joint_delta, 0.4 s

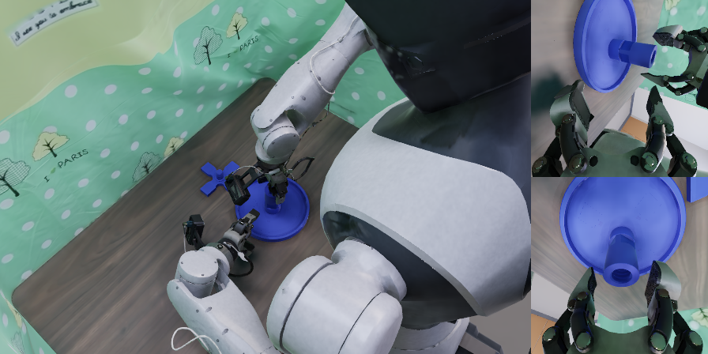R joints 9 -69 -33 -101 3 17 59, 326 -68 90, -1 0 -100, 90 -45 0, 68. L joints 92 -77 -81 -101 18 6 -70, 306 48 89, 15 -84 -52, 8 -52 85, 75. Camera -23 390 1015, 35 -43 -83, -77 -63 0

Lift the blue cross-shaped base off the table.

R518532530517513505478501 L503527513485533319610501
